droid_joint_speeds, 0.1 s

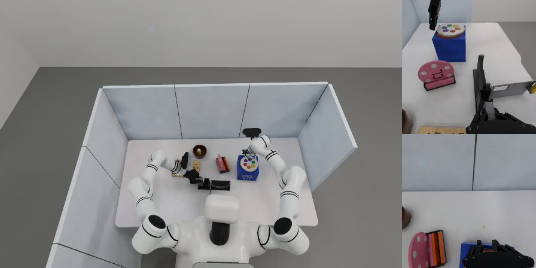R joints 64 92 -115 -48 -126 -69 206, 538 -205 139, 37 2 -93, 3 -100 -1, 25. L joints -49 -97 111 34 81 74 -82, 386 86 88, -2 -66 -75, -100 3 0, 16. Camera -181 45 1381, 57 3 -82, 2 -100 -2

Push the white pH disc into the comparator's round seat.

[-0.21, -0.08, -0.05, -0.49, -0.07, -0.13, 0.25, 0.59, 0.00, 0.00, 0.00, 0.00, 0.00, 0.00, 0.00, 1.00]
